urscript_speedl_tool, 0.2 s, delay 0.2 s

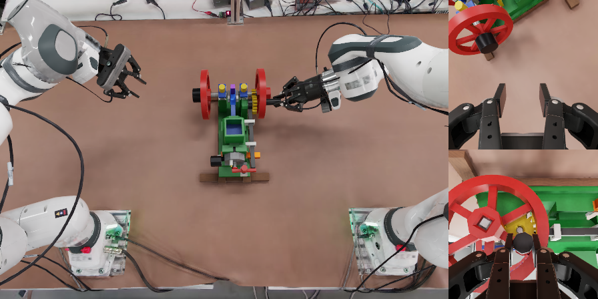R 169 877 490, -82 57 -3, 3 -1 -100, 24. L -295 742 467, 42 91 0, -46 21 -86, 43. Camera 1042, -3 94 33, 100 3 0

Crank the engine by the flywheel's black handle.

speedl(in_tool([-0.005, -0.126, -0.001, 0.00, 0.00, 0.00]), a=5) # right
rq_move(254) # right
speedl(in_tool([0.000, 0.000, 0.000, 0.00, 0.00, 0.00]), a=5) # left
rq_move(130) # left
